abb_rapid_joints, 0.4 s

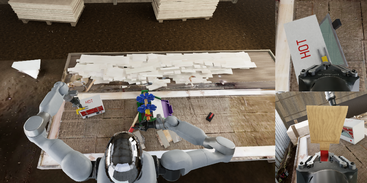R joints -17 18 -50 117 66 -9 -34, 324 -35 252, 9 92 -37, 93 -20 -29, 22. L joints -24 -32 80 -61 -24 1 75, 540 408 177, -1 -25 -97, -100 0 1, 0. Camera -109 -34 1412, 54 -3 -84, -4 -100 2
T_ROB_R: MoveAbsJ [-17.3,17.8,-50.1,117.4,65.8,-8.7,-34.3], vmax, fine, tool0;
T_ROB_R: g_MoveTo 22.0;
T_ROB_L: MoveAbsJ [-24.5,-31.7,79.6,-61.4,-24.0,1.0,75.3], vmax, fine, tool0;
T_ROB_L: g_MoveTo 0.0;

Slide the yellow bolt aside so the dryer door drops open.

T_ROB_R: g_MoveTo 0.0;
T_ROB_L: MoveAbsJ [-24.5,-31.6,79.8,-61.4,-23.8,1.0,75.4], vmax, fine, tool0;
